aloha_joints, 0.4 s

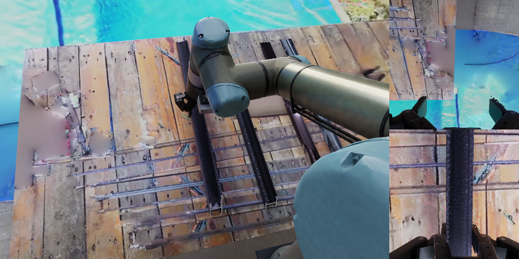R joints 94 -77 117 -130 -91 6, 485 -144 62, 0 0 -100, 3 100 0, 34. L joints 71 -126 113 -104 -81 -15, 379 361 409, 47 2 -88, 0 100 2, 87. Camera 92 25 766, 42 -19 -89, -21 -97 11
[1.248, -2.199, 1.973, -1.817, -1.418, -0.267, 1.00, 1.633, -1.344, 2.041, -2.276, -1.585, 0.107, 0.39]

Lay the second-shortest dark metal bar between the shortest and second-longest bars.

[1.248, -2.199, 1.973, -1.817, -1.418, -0.267, 1.00, 1.356, -1.415, 2.133, -2.299, -1.584, -0.194, 0.00]
